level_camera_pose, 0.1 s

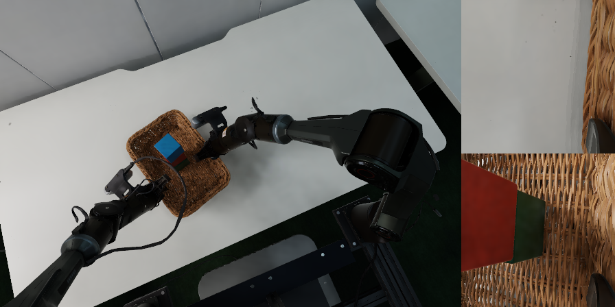R -66 698 183, -52 85 -2, 70 44 56, 14. L -200 702 64, 23 90 36, 70 -41 59, 13. Camera 768, 0 97 24, 100 0 0
R484675296448585498570544556014 L450676266523590536570459559013

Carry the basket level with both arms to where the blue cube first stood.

R485667300447585501570543557000 L452668270521590539570458558000
